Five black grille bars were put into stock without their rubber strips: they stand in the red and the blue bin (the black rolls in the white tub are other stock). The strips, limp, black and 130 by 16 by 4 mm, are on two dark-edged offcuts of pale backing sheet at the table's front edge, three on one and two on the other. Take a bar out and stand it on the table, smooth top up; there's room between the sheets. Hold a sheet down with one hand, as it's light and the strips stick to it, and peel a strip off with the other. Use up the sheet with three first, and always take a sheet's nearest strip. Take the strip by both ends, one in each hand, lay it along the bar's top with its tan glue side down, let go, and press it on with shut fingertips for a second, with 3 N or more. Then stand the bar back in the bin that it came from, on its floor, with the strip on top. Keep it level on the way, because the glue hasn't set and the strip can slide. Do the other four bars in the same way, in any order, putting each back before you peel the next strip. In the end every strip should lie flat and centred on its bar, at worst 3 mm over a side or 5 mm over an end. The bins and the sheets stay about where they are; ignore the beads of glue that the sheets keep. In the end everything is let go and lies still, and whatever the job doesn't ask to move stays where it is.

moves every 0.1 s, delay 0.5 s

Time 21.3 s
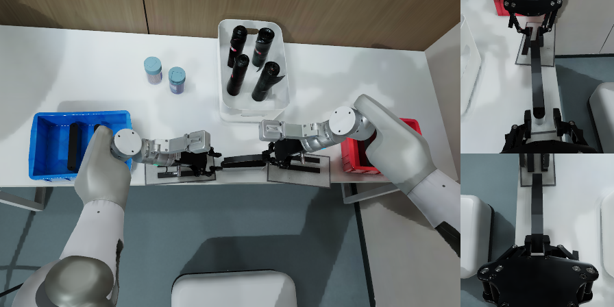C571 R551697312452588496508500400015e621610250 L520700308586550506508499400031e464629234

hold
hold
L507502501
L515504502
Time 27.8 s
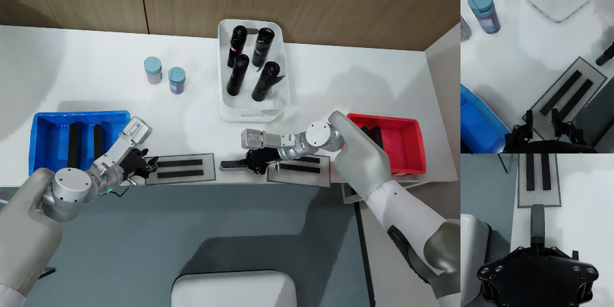C571 R536710311440580495508500400000e606623248 L470695309537574556586496449026e428610204

R501503499 L460501516496476502500
R501503499 L470501513498482501500
R501503499 L479500510499487501500
R501503499 L490500505499493500500
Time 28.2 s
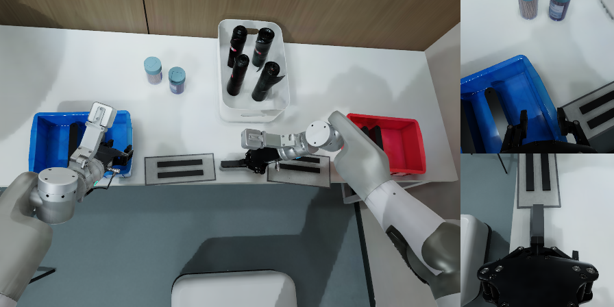C571 R536710311439579495508500400000e606624248 L451694316512577562599498484041e428611203

R501503498
R501503498
R501503499
R501503499
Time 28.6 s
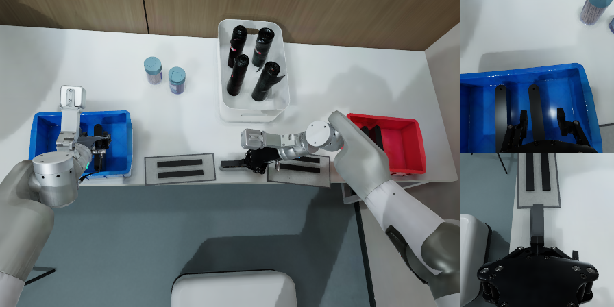C571 R536710311439579495508500400000e606624248 L438695321494579560600500510041e430613207

R501503499
R501503498
R501503498
R502503498
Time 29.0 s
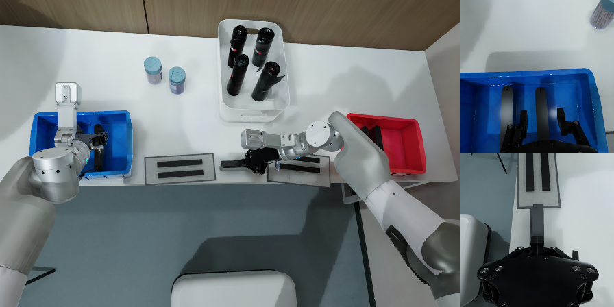C571 R536710311439579495508500400000e606624248 L437695321492580560599500514041e431613208

R502503499
R502503499
R502503499
R502503499
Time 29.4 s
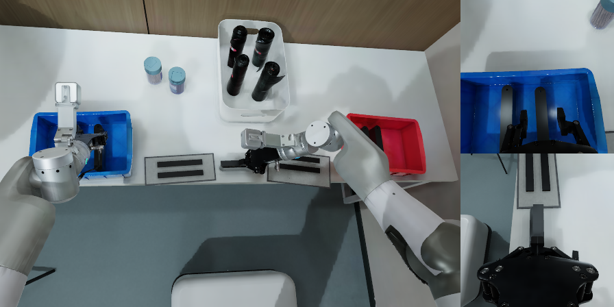C571 R536710311439579495508500400000e605624248 L437695321492580560599500514041e431613208

R502503498
R502498500 L501509496
R502493502 L502519492
R507491503 L503529485
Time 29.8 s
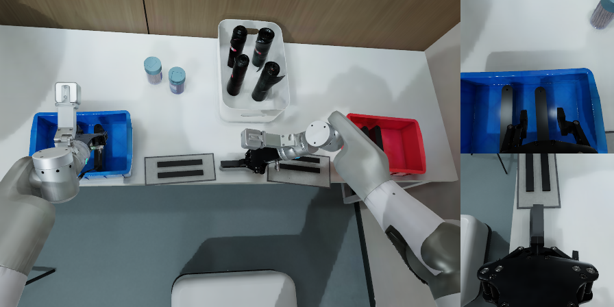C571 R536710311439579495508500400000e606624248 L437695321492580560599500514041e431613208

R512491504 L504532483
R515494503500501500540 L503528484
R514495502500501500540 L502523486
R510503501501501500534 L503519489
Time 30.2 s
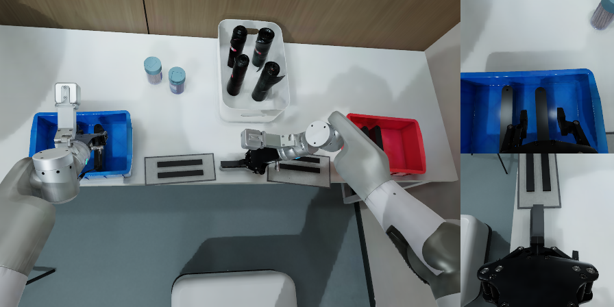C571 R536710311440579495508500400000e606623248 L436696321492579560599499514041e431614208

R506511501501500500514 L503518489
R503515500 L502511493
R501516500 L502505496
R500509501500501500468 L501501499500500501468
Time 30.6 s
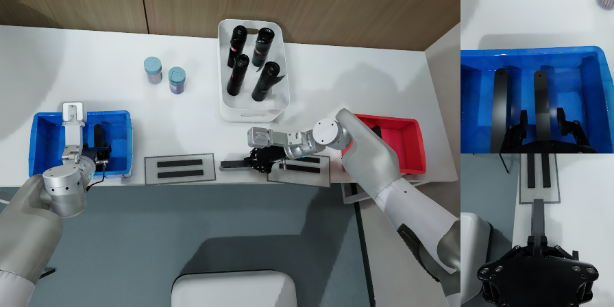C571 R541707311440580495508499400028e610622248 L437707315492580560599499514041e431617206

R500503500499501500468 L501500500500500501468
R500500501500500500478 L501500500500501500478
R500500501500500500490 L501500500500501500489
R500499500500500500490 L500500500500500500489
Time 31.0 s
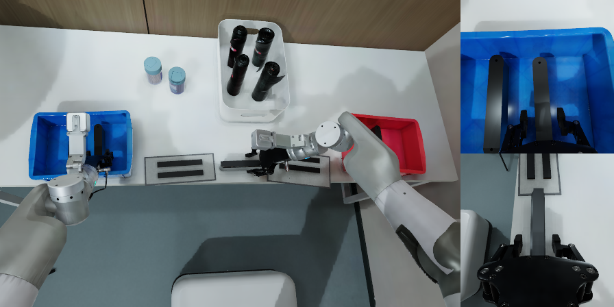C571 R542711311440580495508500400042e610623248 L438711313492580560599500514041e431618205

R500499500500501500490 L499500500500500500489
hold
R501500502
hold
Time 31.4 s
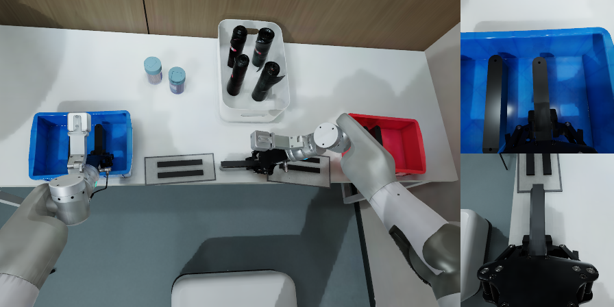C571 R542713311440580495508500400021e608625247 L438711313492580560599500514021e431618205

hold
R498500498
hold
hold
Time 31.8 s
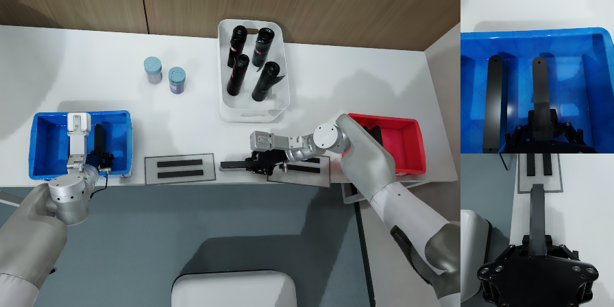C571 R543713311440580496507500400021e608625247 L438711313492580560599500514021e431618205

R501500502
R501500501
hold
hold
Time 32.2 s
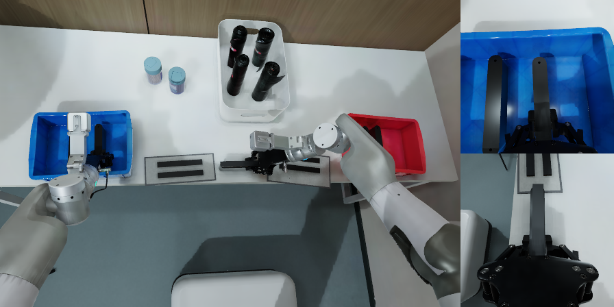C571 R542713311440580495508500400021e608625247 L438711313492580560599500514021e431618205

hold
hold
R502492501 L500492500
R502485501 L500483500
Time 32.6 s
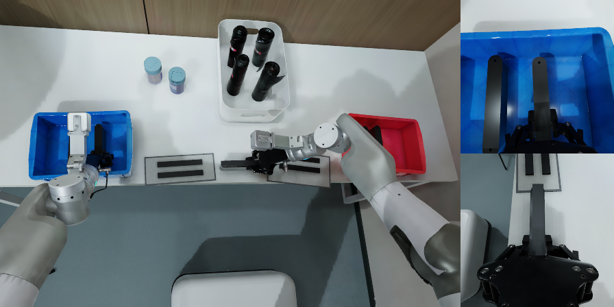C571 R542713311440580495508500400021e609625247 L438711313492580560599500514021e431618205

R506475502 L500467501
R509470501 L500457501
R523473503501508500490 L506456502501503500490
R532478503501514500490 L512461501501506500490
R544483500500519501490 L526475499501513500490
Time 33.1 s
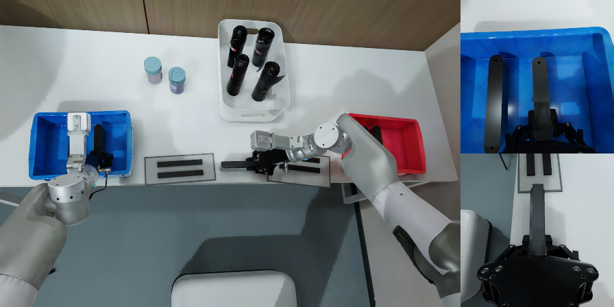C571 R543711311440580495507500400021e613622248 L438708313492580559599500514021e430616204

R545485500500522501490 L535486497501519500490
R549487499499522500490 L543496494500523499490
R548487500500522501490 L544499494500524500490
R548487502501523501490 L546501494500524500490
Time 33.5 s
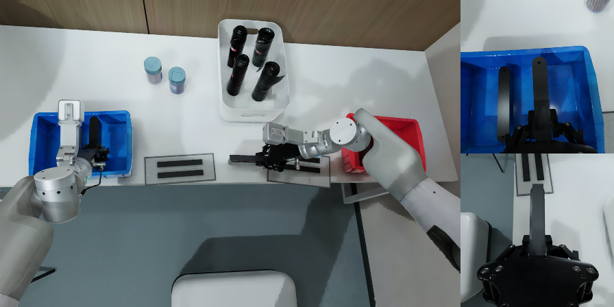C571 R550702312440580501499500400021e625616247 L439695312493580559599500511021e428611201

R549490500500522500490 L548502495500524499490
R547492501499521501490 L549503496500524499490
R548493503500521501490 L550504498500524500490
R549495503500520500490 L552506499500524500490
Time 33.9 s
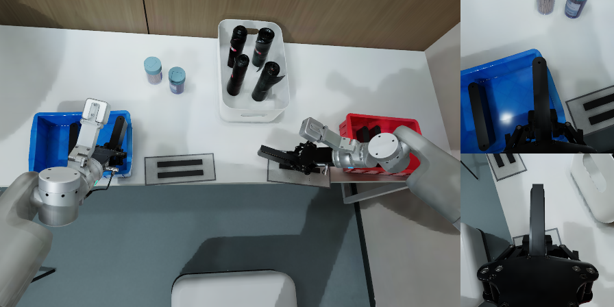C571 R570697313444580520467500406021e648612239 L454690311511580559598500482021e427609200

R549495503500520500490 L553507500501524499490
R549496506500519500490 L553509501501524499490
R549498506500519500490 L554511502500524500490
R549499508500519500490 L556511503500524500490
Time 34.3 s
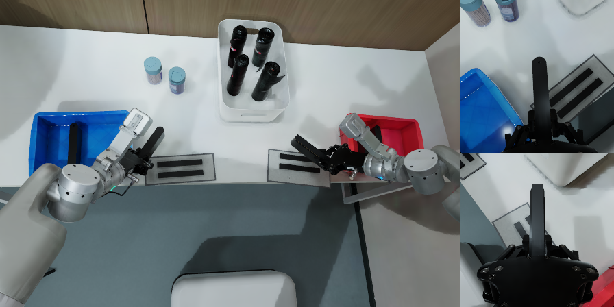C571 R590693314453580538438500422021e662610227 L473691308531580551586500449021e428609204

R549500508499518500490 L557512503500524499490
R550500510500517500490 L556513503500524500490
R551501511500517500490 L557513503501524500490
R551502511500518500490 L555512503501523499490
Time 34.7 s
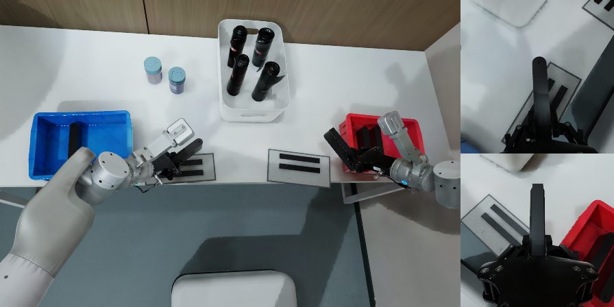C571 R612691317466580550417500444021e669609218 L494695307547580538563500422021e434612214

R550501511500518500490 L551512502500521500490
R549501510500517500490 L537508502500515500490
R548500510501516500490 L526504502500510500490
R536500508501512500490 L510503501500504500490
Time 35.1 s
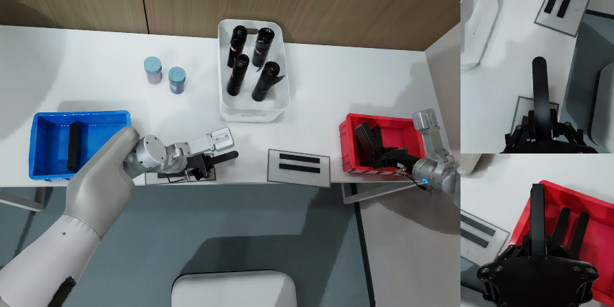C571 R632691320480580557406500467021e672609213 L515700307557580519532500405021e447615228

R524501505500508500490 L506501500
R509501503500504500490 L501500500
hold
R497500501
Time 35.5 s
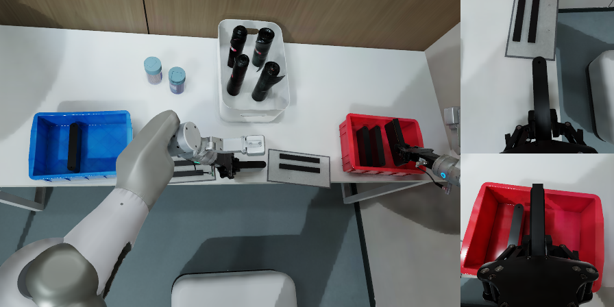C571 R653691324495580560400500492021e673609212 L532704307560580504507500400021e462618238

R497500501
R497500501
R498500500
hold
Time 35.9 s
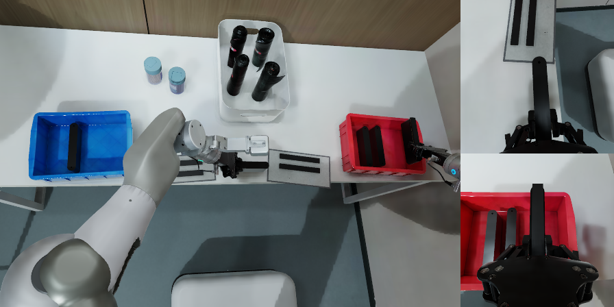C571 R662691325502580560400501502021e672609212 L534705307560580503505500400021e465619239

hold
hold
hold
R500508500 L500507500
R501515500 L500514500
